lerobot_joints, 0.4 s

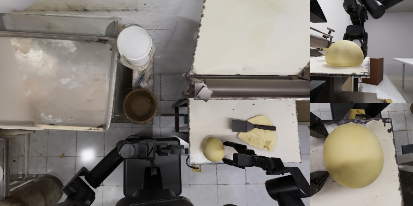R joints 73 -49 -40 -122 5 -3 60, 137 -380 10, 5 40 -92, 99 -15 -1, 65. L joints 1 21 -45 -94 -94 -44 21, 155 -185 46, 0 -100 0, -1 0 -100, 103. Camera 302 7 931, 11 -2 -99, 0 -100 2
{"right_j1.pos": 73.0, "right_j2.pos": -48.9, "right_j3.pos": -40.1, "right_j4.pos": -122.4, "right_j5.pos": 4.8, "right_j6.pos": -2.9, "right_j7.pos": 60.3, "right_grip.pos": 63, "left_j1.pos": 0.8, "left_j2.pos": 21.1, "left_j3.pos": -44.8, "left_j4.pos": -93.8, "left_j5.pos": -94.3, "left_j6.pos": -44.1, "left_j7.pos": 21.0, "left_grip.pos": 100}

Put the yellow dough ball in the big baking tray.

{"right_j1.pos": 72.3, "right_j2.pos": -49.6, "right_j3.pos": -38.7, "right_j4.pos": -123.7, "right_j5.pos": 4.3, "right_j6.pos": -2.2, "right_j7.pos": 59.9, "right_grip.pos": 63, "left_j1.pos": 0.8, "left_j2.pos": 21.2, "left_j3.pos": -44.9, "left_j4.pos": -93.8, "left_j5.pos": -94.2, "left_j6.pos": -44.0, "left_j7.pos": 21.0, "left_grip.pos": 100}
